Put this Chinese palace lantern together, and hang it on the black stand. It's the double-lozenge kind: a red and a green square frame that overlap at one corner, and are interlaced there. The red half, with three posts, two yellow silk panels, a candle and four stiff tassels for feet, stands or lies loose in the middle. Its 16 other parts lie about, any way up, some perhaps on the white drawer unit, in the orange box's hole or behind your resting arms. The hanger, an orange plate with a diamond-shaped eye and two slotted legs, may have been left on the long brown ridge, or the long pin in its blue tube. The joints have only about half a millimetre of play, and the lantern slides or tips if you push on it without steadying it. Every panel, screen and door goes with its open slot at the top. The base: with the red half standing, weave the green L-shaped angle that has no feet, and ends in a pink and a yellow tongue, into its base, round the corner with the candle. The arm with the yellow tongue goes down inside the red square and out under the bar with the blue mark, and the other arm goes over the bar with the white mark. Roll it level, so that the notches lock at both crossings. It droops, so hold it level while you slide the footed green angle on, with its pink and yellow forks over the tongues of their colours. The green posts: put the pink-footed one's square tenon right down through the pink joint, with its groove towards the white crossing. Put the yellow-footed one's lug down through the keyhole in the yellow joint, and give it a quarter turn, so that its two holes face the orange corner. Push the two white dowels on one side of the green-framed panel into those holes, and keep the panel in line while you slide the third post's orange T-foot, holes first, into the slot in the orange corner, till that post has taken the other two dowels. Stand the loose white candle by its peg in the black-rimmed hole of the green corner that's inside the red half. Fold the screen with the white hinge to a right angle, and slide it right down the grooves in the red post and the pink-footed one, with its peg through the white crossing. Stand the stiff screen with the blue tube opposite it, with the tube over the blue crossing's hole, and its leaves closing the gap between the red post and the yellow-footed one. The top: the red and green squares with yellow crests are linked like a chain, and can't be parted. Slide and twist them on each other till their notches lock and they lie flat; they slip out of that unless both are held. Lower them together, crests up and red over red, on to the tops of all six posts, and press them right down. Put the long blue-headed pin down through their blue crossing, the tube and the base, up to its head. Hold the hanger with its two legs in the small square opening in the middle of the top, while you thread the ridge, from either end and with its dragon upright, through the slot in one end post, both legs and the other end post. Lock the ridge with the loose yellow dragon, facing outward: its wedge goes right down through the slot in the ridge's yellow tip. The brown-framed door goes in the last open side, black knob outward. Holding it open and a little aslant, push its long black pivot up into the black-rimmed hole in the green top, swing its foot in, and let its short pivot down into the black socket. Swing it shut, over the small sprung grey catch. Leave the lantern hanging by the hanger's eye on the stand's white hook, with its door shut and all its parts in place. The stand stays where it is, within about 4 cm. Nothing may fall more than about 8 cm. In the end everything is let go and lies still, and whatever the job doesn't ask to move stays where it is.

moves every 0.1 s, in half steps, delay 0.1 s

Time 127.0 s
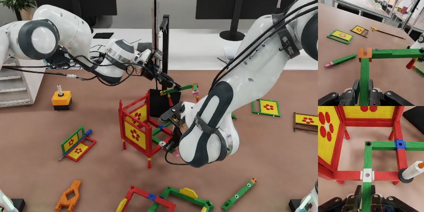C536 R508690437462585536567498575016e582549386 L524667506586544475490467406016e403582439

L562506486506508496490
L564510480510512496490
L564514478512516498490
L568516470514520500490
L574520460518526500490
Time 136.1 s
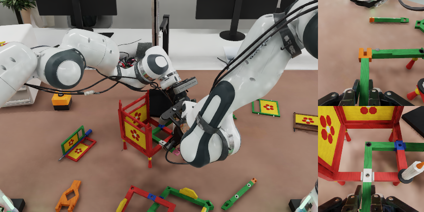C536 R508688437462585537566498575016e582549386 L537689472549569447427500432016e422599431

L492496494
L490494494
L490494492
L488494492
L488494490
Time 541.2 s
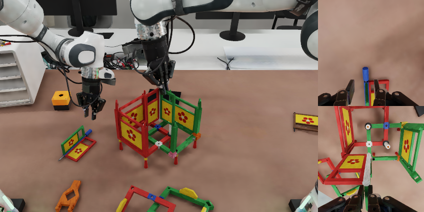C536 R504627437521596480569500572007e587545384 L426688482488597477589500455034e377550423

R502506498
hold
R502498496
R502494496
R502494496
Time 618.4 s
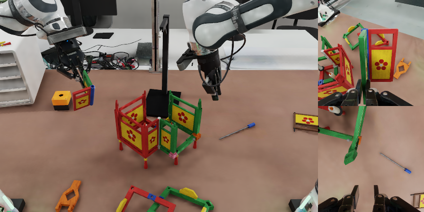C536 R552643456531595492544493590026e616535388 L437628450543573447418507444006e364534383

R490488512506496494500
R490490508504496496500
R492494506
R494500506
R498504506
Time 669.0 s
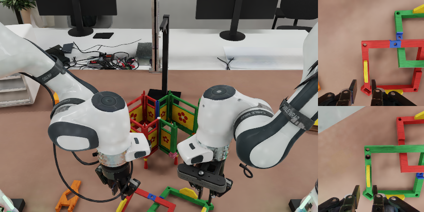C536 R533677373501600493411504545023e621533374 L471678376499600509589505456025e382535368

R500556496 L496556492494500498500
R500546496 L498546492
R498538496 L498538498
R498532496 L498534500
R498528496 L498528500
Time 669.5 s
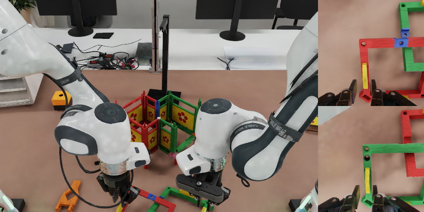C536 R534686372501600493411505545023e612535375 L470686376499600507589504455025e390537381

R498526498 L498526496
R498526498 L500522494
R498526498 L502522492
R498522496 L504518494
R498518496 L504512492
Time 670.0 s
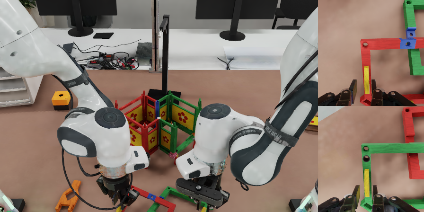C536 R534690372501600493411505545023e608536375 L469691377498600506589504456025e393539387

R498512496 L506506494
R498508498 L506504494
R496506498 L506502496
R496506498 L506502496
R498506498 L504502494
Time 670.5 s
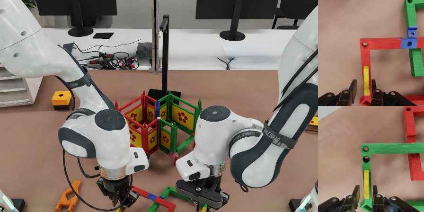C536 R533691372501600493411504545023e607536375 L470692377499600507590504456025e394539388

R502506498 L504500496
R504504500 L502500498
R504502500
R504500502
R504498502
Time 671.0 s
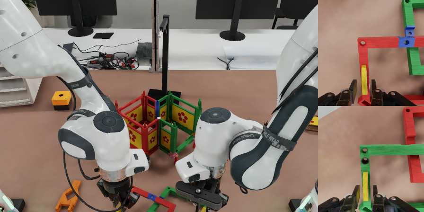C536 R533692371500600493411503545022e606536375 L470692376500600507590503456025e394539388

R504498502
R504498502
R502498502
R502496500
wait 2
R502496500500500500478 L500500500500500500475
R500496500500500500478 L500500500500500500475
R500496500500500500478 L500500500500500500476
R500496500500500500492 L500500500500500500491
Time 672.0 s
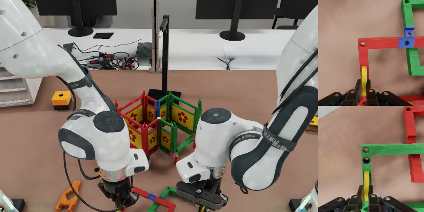C536 R533692372500600493411503545008e606536375 L470692376500600507590503456008e394539388

R500496500500500500492 L500500500500500500492
R500496500500500500492 L500500500500500500492
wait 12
R498486500 L500488502
R496472498 L504474502498502502492
R492458498502502498492 L504460504
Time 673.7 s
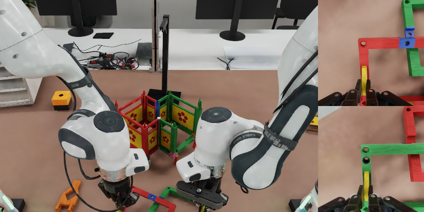C536 R533691371500600493411504544008e607536375 L470692376500600507590503456008e394539388

R490450498 L504448508
R486446498504504498492 L500442516502504504492
R482446498506504498492 L496438520506506504492
R482448500506504498492 L492436522506506506492
R480450500506504498492 L492436522506504506492
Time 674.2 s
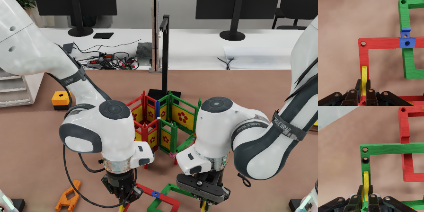C536 R533682371502600493411505545008e615534374 L473685375499600502589501455008e390537383

R480452500506504498492 L492436524506504504492
R480452500506504496492 L494436522506504504492
R484438504506504496492 L492422522506506502492
R486424506506506496492 L492406520504506502492
R486412512506508498492 L492392522504508502492
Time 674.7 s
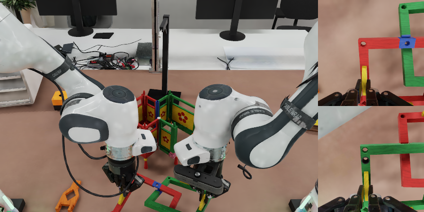C536 R532673370503600493412505547008e623533374 L474676378497600503588504453008e384535372

R486404516506508498492 L492382526504508500492
R488402524506508498492 L494380526504508500492
R488404530508508496492 L494382524500508500492
R486408540508508496492 L494386524498508500492
R484412546508510496492 L496390522496508500492
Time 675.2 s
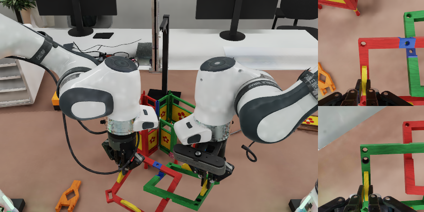C536 R532655370503600493413506549008e635533374 L474658385495600506586508450008e375535359

R480416552508510494492 L496394524494508500492
R480418556510510494492 L496396526492508500492
R478420562510510494492 L496400530492510500492
R478424566510512494492 L496402536492510502492
R478428572508512494492 L496408546492510502492
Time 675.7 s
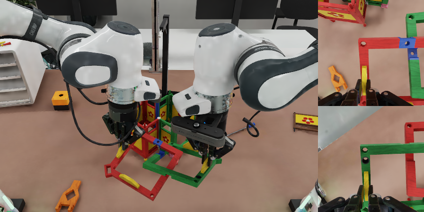C536 R531639376505600495415507552008e642534373 L474642393493600505584509447008e372535356

R478434578508512494492 L496412554494510502492
R478440586508510494492 L494420568496512502492
R478446592510510494492 L494428572496512504492
R475456598508508492492 L496438576496512504492
R475464600508508492492 L500448578494512506492
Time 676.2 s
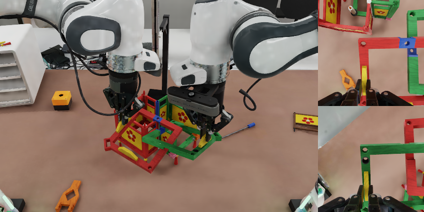C536 R530626386506600496419507557008e642534374 L473629406492600504583509444008e372535358

R473474606508506492492 L504458582492512506492
R469484610508506492492 L506466582492514504492
R467494614508504490492 L508474584492514504492
R465500616508504490492 L506480586492512504492
R463506616506504490492 L504488584492512504492
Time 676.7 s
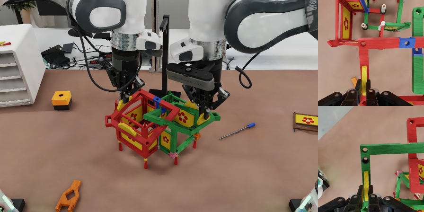C536 R530620401507600497421507561008e641533375 L473623424490599505580511441008e376534366

R463510618506504492492 L504492586492512504492
R465516618506504492492 L504498586492512502492
R465520620506504492492 L504500586492512502492
R465524620506504494492 L504504586494512502492
R465528622508504494492 L504508586494512500492
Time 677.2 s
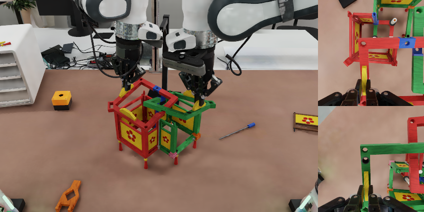C536 R529621417508600496423509563008e634533377 L473624442489599504578511439008e380535378

R467530618508502494492 L504510580494510500492
R467530608508502494492 L506510570496510500492
R469528598508502494492 L508508558496510500492
R472522578508502496492 L508502536496510498492
R472520570508500496492 L508500528496510498492
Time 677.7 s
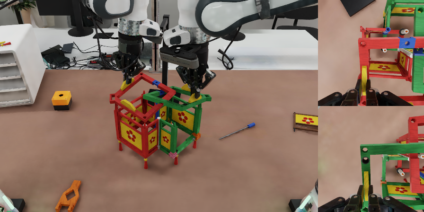C536 R528624431509599495425510565008e627533380 L472627457488599503577511437008e384536389

R472518566508500496492 L508498524498510498492
R472518564508500496492 L508496522498510498492
R472518564508500496492 L508498520498508498492
R474520562508500498492 L508498518498508498492
R474520562508500498492 L508498518498508498492
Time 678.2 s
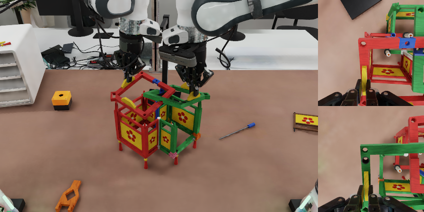C536 R527626435509599495425510566008e624533381 L472629462488599502577511437008e385538393

R474520560508500498492 L508498516498508498492
R474518558508500496492 L508498516498510498492
R474516554508500496492 L508496510498510498492
R474514550508500496492 L508494506498508498492
R474514546508500496492 L508492500498508498492
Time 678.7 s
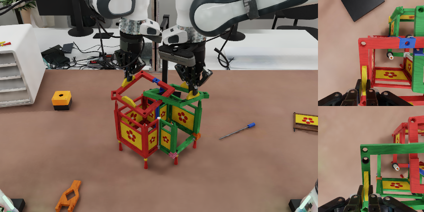C536 R527627438509599495426510566008e622533382 L472630465488599503576511436008e385538396

R476512544508498496492 L508492498498508498492
R476512542508498496492 L508490496498508498492
R478512538508498496492 L508490496498508498492
R484516528 L508492496498506498492
R494516514 L508492494
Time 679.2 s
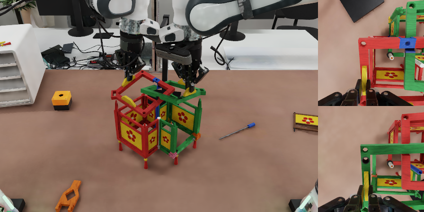C536 R524627443509600499425508566008e620534383 L472630466488599503575511435008e385539396

R500514502 L508494494
R504506496 L506496494
R506500492 L504498492
R506496494 L502500494
R508494494 L500500494
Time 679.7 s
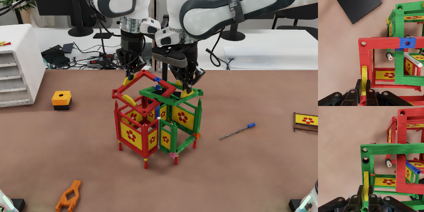C536 R523629444511599499425509566008e616534384 L473629466489599503574511434008e385539396

R508494494 L498500496
R508494494 L498500496
R508496494 L498498496
R508498494 L498498496
R508500494
R508504494
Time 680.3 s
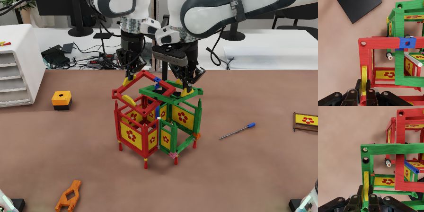C536 R523628444510599500425508566008e617534384 L473629465488599503574511434008e386539396

R508504494
R506504496
R502502498
hold
hold
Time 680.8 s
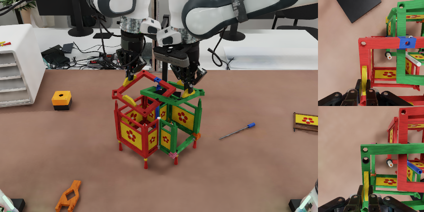C536 R524629444511599499425509566008e617534384 L473629465489599502574510434008e386539396

hold
R498498502498500500492 L498502502496500500492
R498498504496500500492 L500504502492500502492
R496496504494500498492 L500504504488500504492
R496496504492500498492 L504508506486502504492
R494494506490500498492 L506510508484502504492
R490494506488500498492 L506512508484502504492
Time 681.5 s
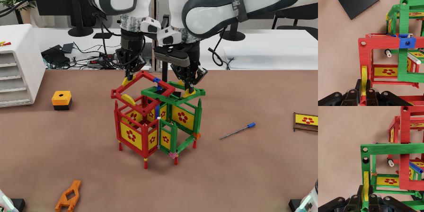C536 R525628444512599499425510566008e617534384 L472629465487599497575508434008e386540399

R488496508486500498492 L504512506484502506492
R484498510486500498492 L504510506484502506492
R480500512486500498492 L504510506484502506492
R478502512486500498492 L506510506486502504492
R476504514486502498492 L506510504486502506492
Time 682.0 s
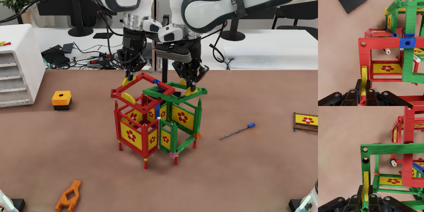C536 R526627444513599495425513565008e617534384 L472630466484598488575504434008e389543406

R476504514486502498492 L506512502484502506492
R476504512488500498492 L506510500488502504492
R478504512492500500492 L508508500492504502492
R478504510492500500492 L508508498
R478502508494500502492 L506504496
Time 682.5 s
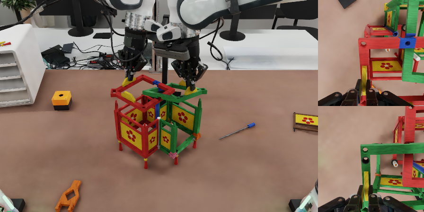C536 R526627445515599491425517564008e614535386 L472631467482597481575501434008e391546411

R478502508494500502492 L506504496
R480502508 L506502496
R486504506 L504502500
R490504502 L500502504
R496502498 L498502506
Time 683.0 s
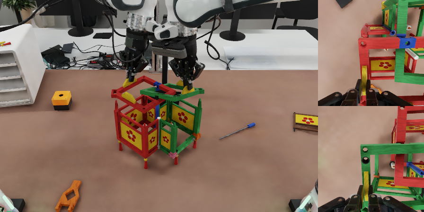C536 R523627446514598489425518564008e611536387 L473631466482596481574501433008e391547411

R500498496 L498502506
R502496494
R504496494
R504496494
R504496494
R504496494
R504496494
R504498496
R504498496
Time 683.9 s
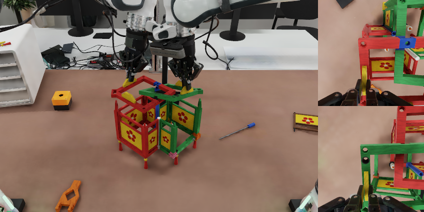C536 R523627446514598489425518564008e610536387 L473631466482596481574501433008e391547411

R504500496
R504502498
R504504498
R504506498
R502504500
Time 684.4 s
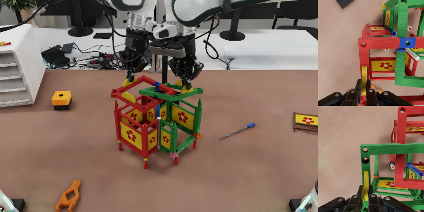C536 R523627446514598489425518564008e611536387 L473631466482596481574501433008e391547411

hold
hold
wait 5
R500502502
R500504500504502500492
R502504498
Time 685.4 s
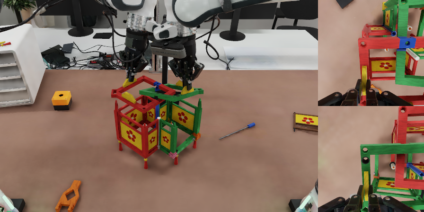C536 R523627446514598489425518564008e611536387 L473631466482596481574501433008e391547411

R502502498506502498492
R504502498508502498492
R504500500510502498492
R506500502510502496492
R508500502510502496492
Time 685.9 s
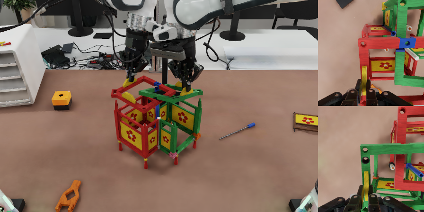C536 R523628445513599490425516565008e612536386 L473631466482596481574501433008e391547411

R508500502510502496492
R506502502510502498492
R506502502510502498492
R508500502510502498492
R508500502512500498492
